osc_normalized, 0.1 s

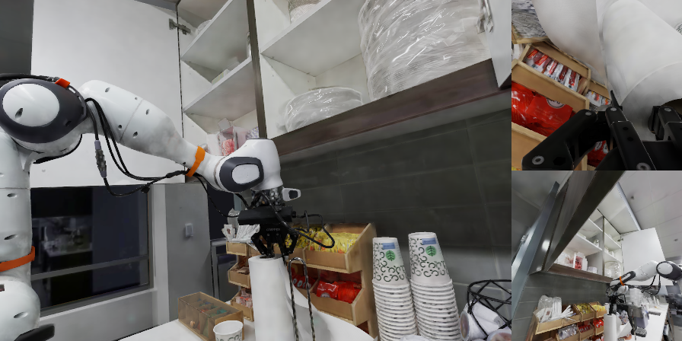R 567 -113 297, 21 11 -97, -47 88 0, 27. Camera 15 -633 447, 68 72 15, 73 -68 -9

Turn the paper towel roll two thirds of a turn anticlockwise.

[-0.010, -0.006, -0.002, 0.000, 0.002, -0.112, 0.99]
